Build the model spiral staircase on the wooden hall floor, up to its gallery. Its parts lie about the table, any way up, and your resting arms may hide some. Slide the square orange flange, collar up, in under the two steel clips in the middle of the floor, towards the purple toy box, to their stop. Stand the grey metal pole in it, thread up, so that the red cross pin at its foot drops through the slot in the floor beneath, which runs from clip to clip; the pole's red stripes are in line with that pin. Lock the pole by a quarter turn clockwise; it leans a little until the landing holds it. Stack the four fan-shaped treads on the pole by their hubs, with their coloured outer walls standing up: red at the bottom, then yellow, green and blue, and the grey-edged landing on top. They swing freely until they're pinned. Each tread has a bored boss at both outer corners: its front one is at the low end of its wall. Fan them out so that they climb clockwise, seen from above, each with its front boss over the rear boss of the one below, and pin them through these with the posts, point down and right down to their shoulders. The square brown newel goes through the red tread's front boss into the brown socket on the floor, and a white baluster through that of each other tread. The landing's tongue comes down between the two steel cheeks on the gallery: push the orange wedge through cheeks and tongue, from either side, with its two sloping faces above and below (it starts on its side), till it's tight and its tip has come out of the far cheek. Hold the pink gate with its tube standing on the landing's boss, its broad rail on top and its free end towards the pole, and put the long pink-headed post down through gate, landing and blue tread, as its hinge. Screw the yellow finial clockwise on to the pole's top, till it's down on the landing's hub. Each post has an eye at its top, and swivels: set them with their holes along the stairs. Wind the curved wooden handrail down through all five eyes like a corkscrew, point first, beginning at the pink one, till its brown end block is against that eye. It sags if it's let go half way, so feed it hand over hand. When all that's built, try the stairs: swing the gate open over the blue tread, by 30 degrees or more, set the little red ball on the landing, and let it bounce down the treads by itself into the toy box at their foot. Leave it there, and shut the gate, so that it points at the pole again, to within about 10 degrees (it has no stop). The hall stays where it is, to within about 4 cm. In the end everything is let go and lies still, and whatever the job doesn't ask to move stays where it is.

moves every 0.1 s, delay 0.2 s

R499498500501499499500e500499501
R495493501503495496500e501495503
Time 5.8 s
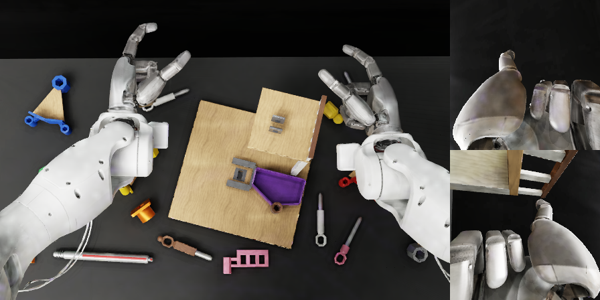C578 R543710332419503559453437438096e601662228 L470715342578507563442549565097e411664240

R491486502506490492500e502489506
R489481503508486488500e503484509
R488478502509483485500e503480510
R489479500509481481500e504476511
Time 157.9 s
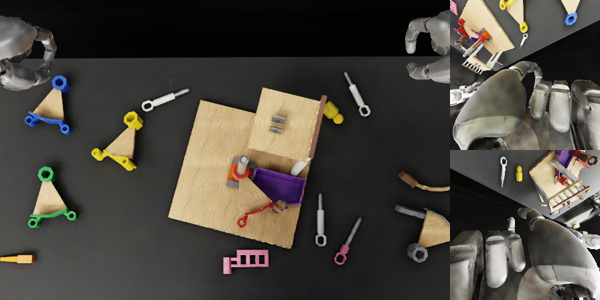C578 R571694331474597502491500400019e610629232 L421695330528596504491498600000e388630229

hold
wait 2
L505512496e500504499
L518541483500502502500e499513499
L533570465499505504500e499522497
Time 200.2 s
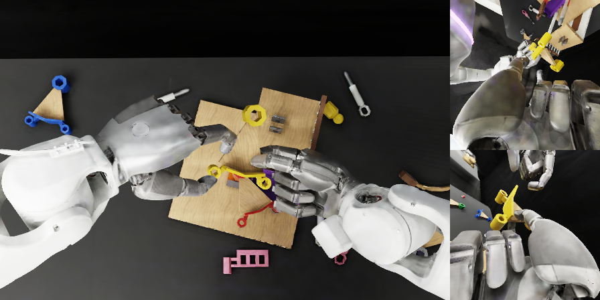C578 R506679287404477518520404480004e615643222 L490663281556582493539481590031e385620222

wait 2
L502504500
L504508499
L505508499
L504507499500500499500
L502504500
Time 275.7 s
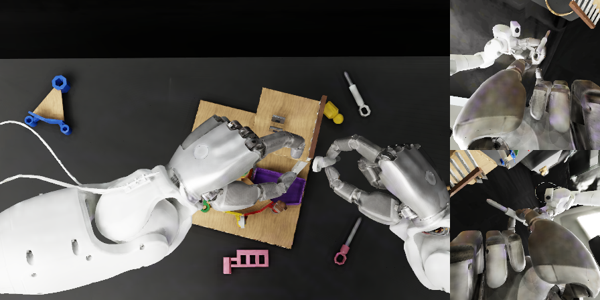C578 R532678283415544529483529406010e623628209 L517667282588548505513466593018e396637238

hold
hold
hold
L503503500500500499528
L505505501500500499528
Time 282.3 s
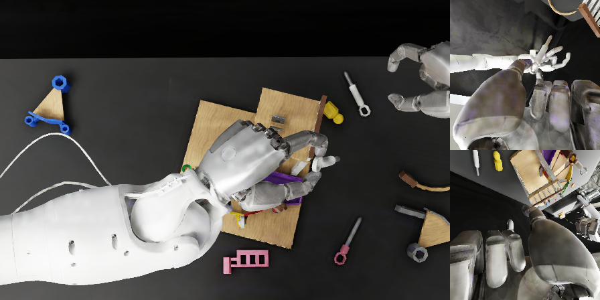C578 R565692323462592507495506400037e615628224 L525673283588547506512466593018e404641244

R511504518495503492500e487503516
R505502509497502496500e492501509
R502501503e497500503
hold
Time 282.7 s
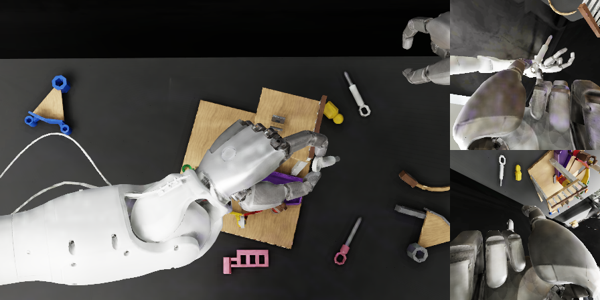C578 R570694331474596502491500400037e610629232 L525673283588547506512466593018e404641244

hold
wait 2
L495492499
L490485498
L483475497
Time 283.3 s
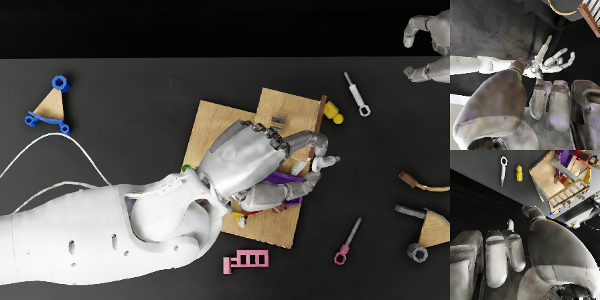C578 R571694331474597502490500400037e610629232 L525671282588547505513466593018e402640243

L477467496
L475465497
L475465496
L481473497
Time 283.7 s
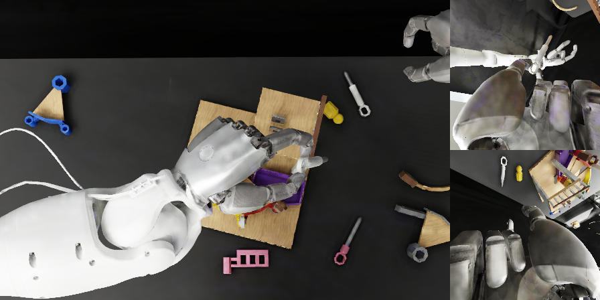C578 R571694331474596502490500400037e610629232 L516659280588547505513466593018e395635236

L486481499
L493490499
L498498500
hold
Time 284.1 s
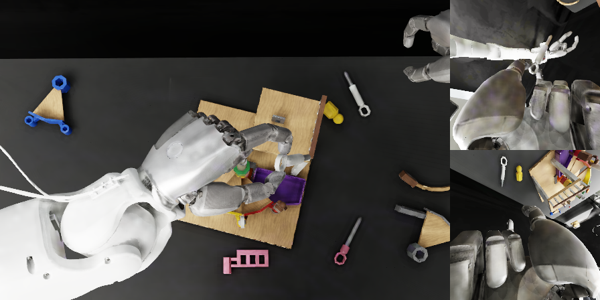C578 R571694331474596502490500400037e610629232 L510650279588547506512466593018e389632230

hold
L500505500500502502490e500500501
L497519501502506507490e501500501
L492538502504511513490e501500502
L485554500503515518490e502500503
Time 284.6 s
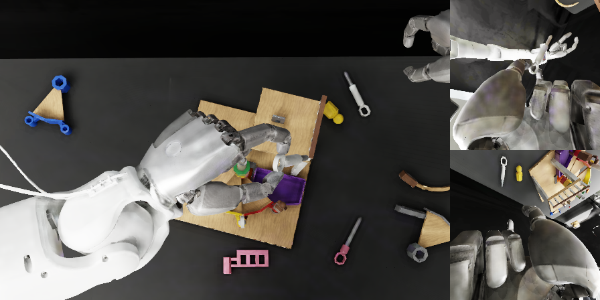C578 R571694331474596502490500400037e610629232 L509654280586551502518465592018e389632230

L476565497501518522490e502499503
L466570493498519523490e503499504
L459568490494518523490e502500503
L457558488492515521490e502500503
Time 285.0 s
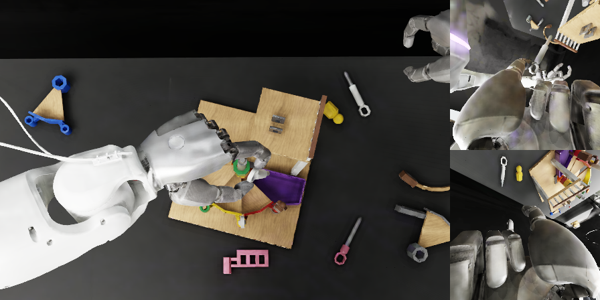C578 R571694331474596502490500400037e610629232 L499681278563576483552475582018e390632231

L462543488492511516490e502499502
L476524493495507509490e501500502
L492508498498502503490e501500501
hold
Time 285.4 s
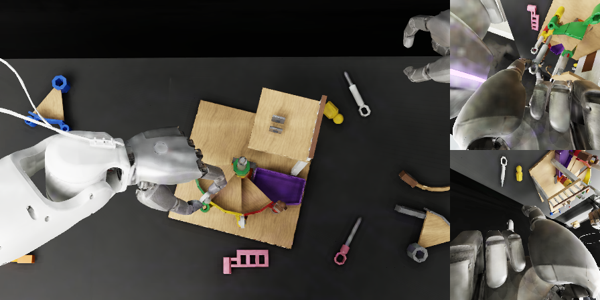C578 R571694331474596502490500400037e610629232 L484700274539585465569498572018e390631232

hold
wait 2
L501501499e499504499
L503502497e497512495
L502502496500499500490e496513494
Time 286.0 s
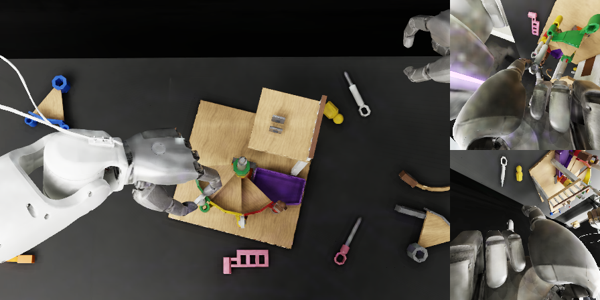C578 R571694331474596502490500400037e610629232 L484701274539585465569499572018e390632231

L500502497e498506497
hold
hold
hold
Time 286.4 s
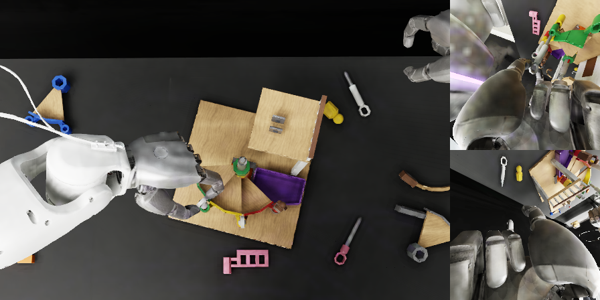C578 R571694331474596502490500400037e610629232 L485701273539585465568499573018e389635230

hold
L500501500
L499503499501500499490
L499503499
L499503499
L500503500
L500504500501500500490
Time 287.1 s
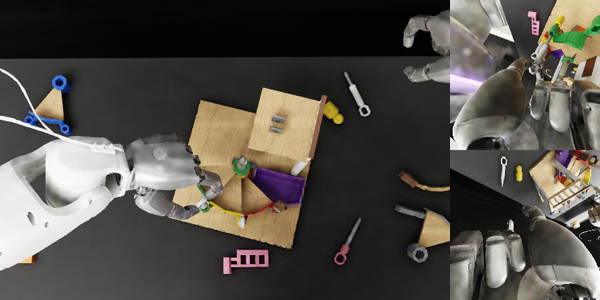C578 R571694331474596502490500400037e610629232 L484702273540585466568497573018e389636230

L500504500
L500503500
L499503500
L499504500
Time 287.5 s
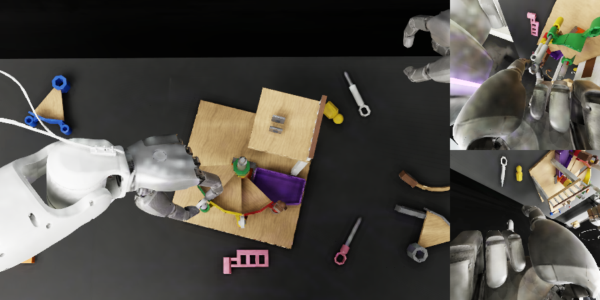C578 R571694331474596502490500400037e610629232 L484704273540586467568497573018e389636230

L500504500
L500504500
L500504501
L500503500501500499490
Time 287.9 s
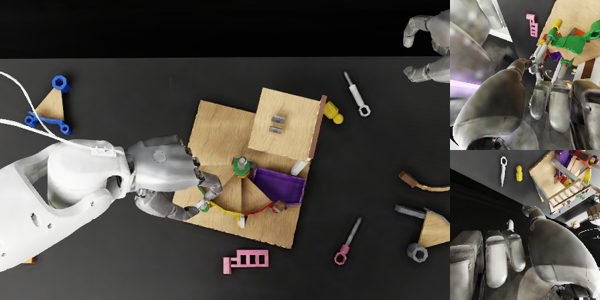C578 R571694331474596502490500400037e610629232 L484706273540586467568497573018e389637230

L499503500
L499504500
L500504500
L500503500
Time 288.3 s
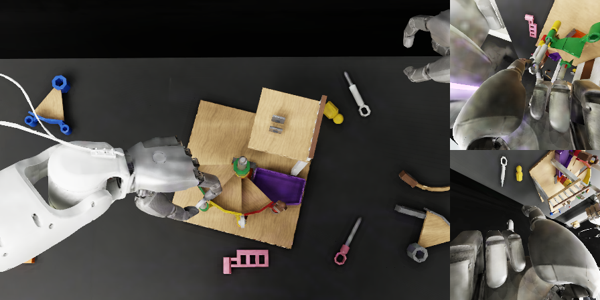C578 R571694331474596502490500400037e610629232 L484707273540586468568496573018e389637230

L500502500
L500503500
L500504500
L500504500
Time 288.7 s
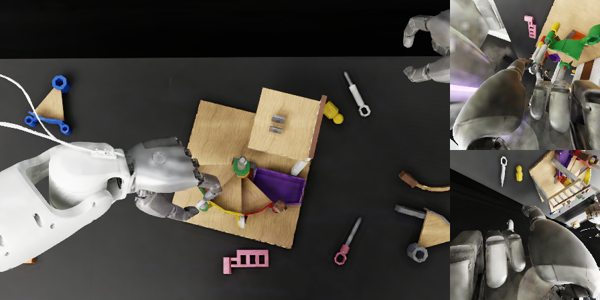C578 R571694331474596502490500400037e610629232 L484708273540586468568496573018e390638230

L500503500
L500503500
L500504501
L500504501
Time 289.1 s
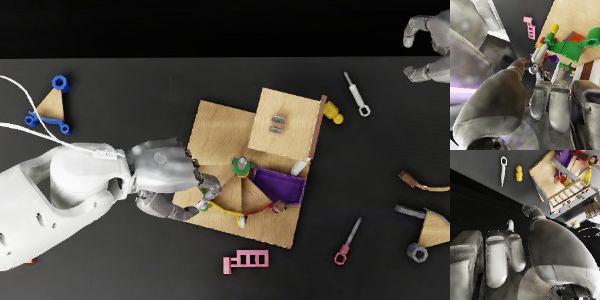C578 R571694331474596502490500400037e610629232 L484710273540586468568496573018e390638231

L500503500
L500503500
L500504500
L500504500
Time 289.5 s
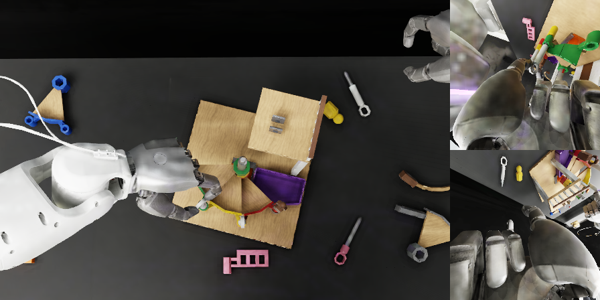C578 R571694331474596502490500400037e610629232 L484711273540586468568496573018e391639231

L500504500
L500504500
L500500500
L500500500
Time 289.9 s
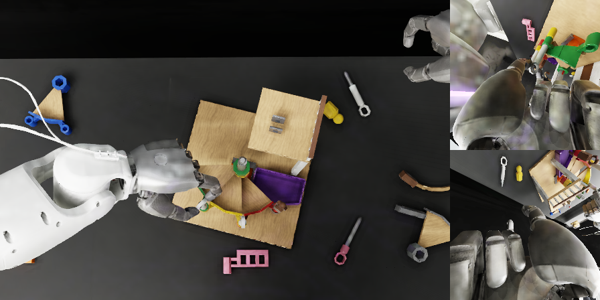C578 R571694331474596502490500400037e610629232 L484712273541585467568495573018e391639232

hold
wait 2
L500501500500500500504
hold
hold
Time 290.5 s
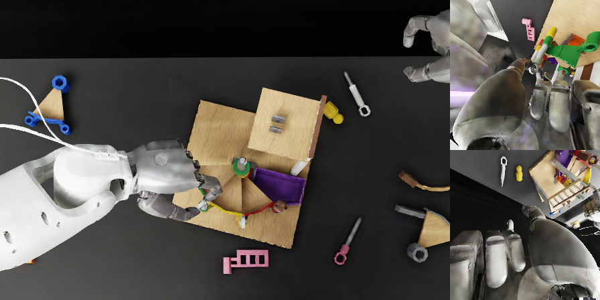C578 R571694331474596502490500400037e610629232 L484712273541585467568495573018e391639232

hold
hold
L499500501500500500514
L499500501500500500508
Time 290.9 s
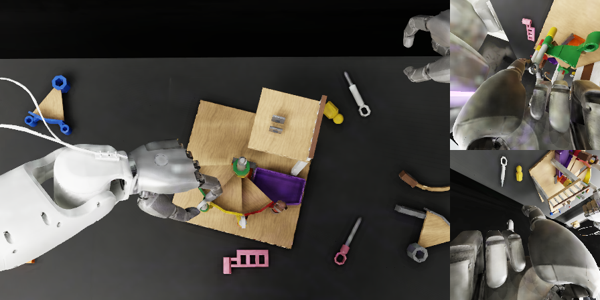C578 R571694331474596502490500400037e610629232 L484712273541585467568495573018e391639232

L499500500500500500513
L499499500500500500511
L499498501500500500508
L499497501
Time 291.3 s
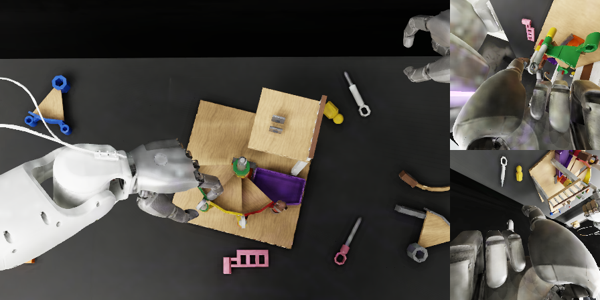C578 R571694331474596502490500400037e610629232 L484712273541585468568495573031e391639231

L495489504
L492481507
L491472508
L490465508
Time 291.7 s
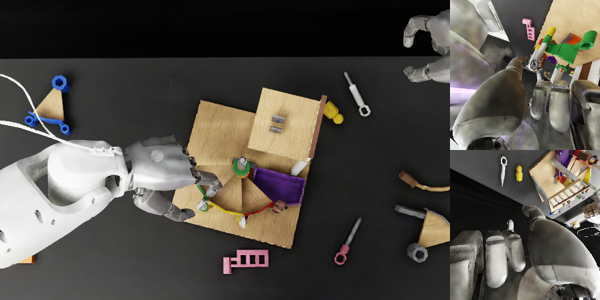C578 R571694331474596502490500400037e610629232 L481706275540585467568496573034e389637230

L492470507
L495476505
L498487502
L499497500
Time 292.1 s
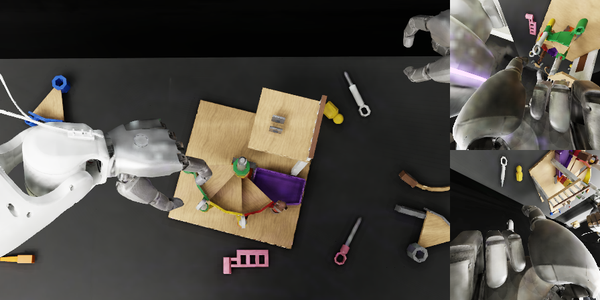C578 R571694331474596502490500400037e610629232 L478695278540585467568496573034e387634227

L500500500
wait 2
L489509506501498505500e499498499
L460529523506492518500e498494497
L426544540511486531500e496490494
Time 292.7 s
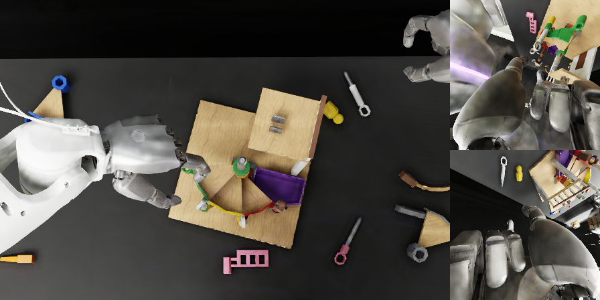C578 R571694331474596502490500400037e610629232 L476696279538587469567497574034e386632226

L404543545514484536500e496489493
L405530539514486533500e496490492
L436513524509491521500e497494495
L476503509503496507500e499497498
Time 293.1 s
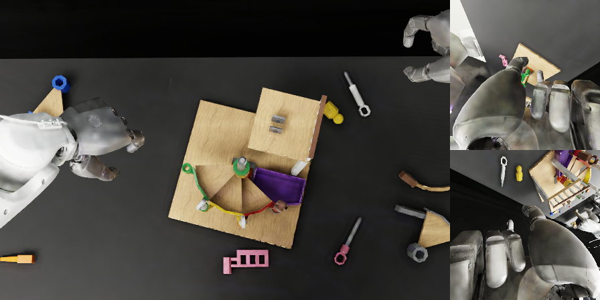C578 R571694331474596502490500400037e610629232 L439713296495599491548510587034e385629224

L496500502
hold
hold
hold
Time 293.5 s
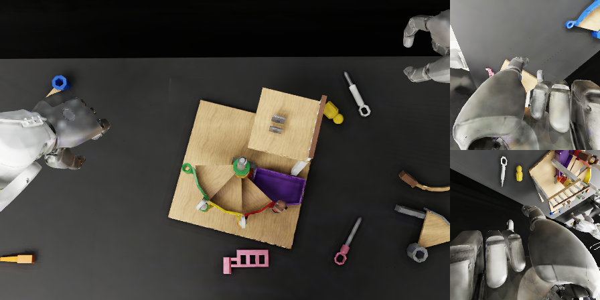C578 R571694331474596502490500400037e610629232 L433715299488599494543511590034e386628225

L495505504501499503500e501501503
L480519513505498510500e505504509
L463534522509497517500e509509515
L454542527512497522500e513514520
L453542528514499525500e516518522
L458537527514502524500e517521521
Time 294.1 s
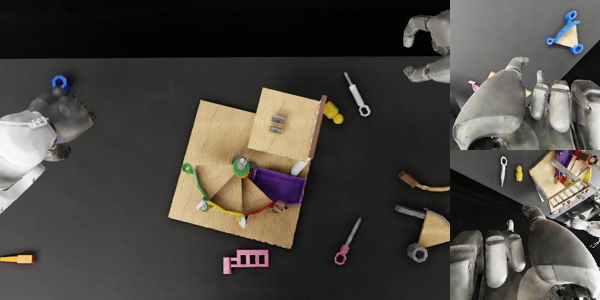C578 R571694331474596502490500400037e610629232 L418727308465594506537508593034e389632229

L468530523514504520500e517522517
L480522516511505515500e514518512
L491512509506504509500e509511507
L498504503503502503500e503504503
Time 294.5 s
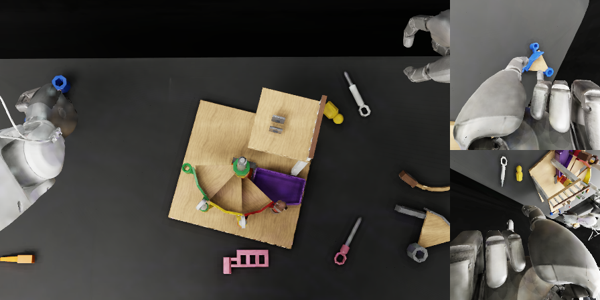C578 R571694331474596502490500400037e610629232 L404739318439575526540500592034e395639236

hold
hold
hold
hold
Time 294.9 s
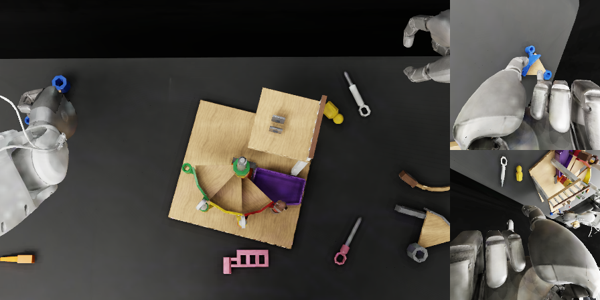C578 R571694331474596502490500400037e610629232 L403741319438573529541499591034e396641238

L498503501500499500494
L496505502500498500494
L496506502
L497505502
L499503501e506498506
L498503501500499500500e506497507
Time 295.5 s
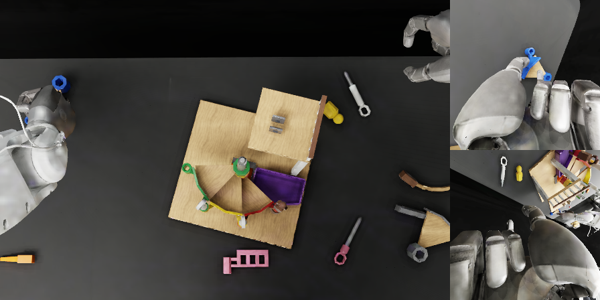C578 R571694331474596502490500400037e610629232 L401743320437573528540499592032e397642239

L498502503
L497504501
L497504500
L498503501
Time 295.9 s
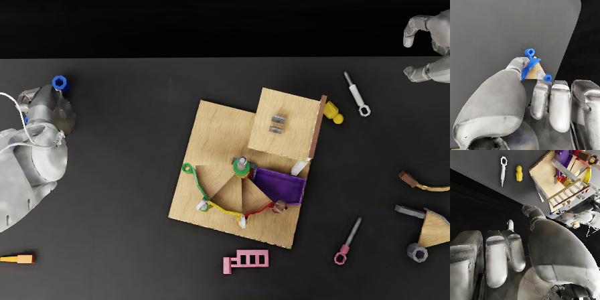C578 R571694331474596502490500400037e610629232 L400744320437573528539499592032e399642240

L498503501
L498503500
L498503500499499500500
L499502501
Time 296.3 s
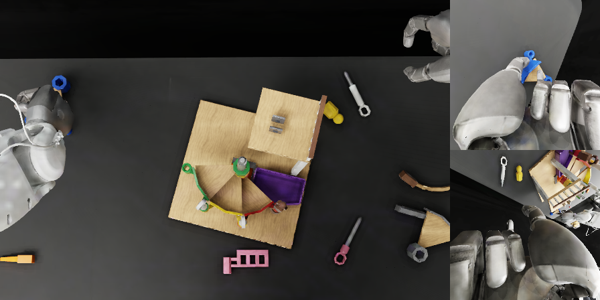C578 R571694331474596502490500400037e610629232 L399745320437573528539499592032e400643240

L499502501
L498503500
L498503500
L498503501
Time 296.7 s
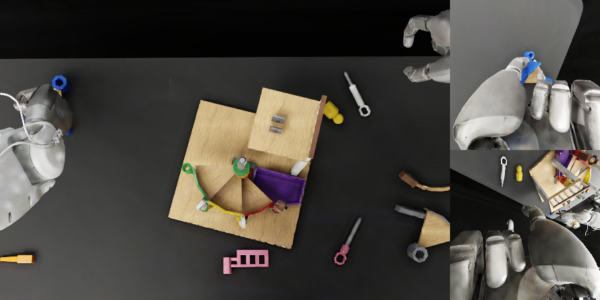C578 R571694331474596502490500400037e610629232 L399746321437573527538499592032e400644241

L498503501
L498503500
L499501500500500500471
L500500500500500500471e503497503
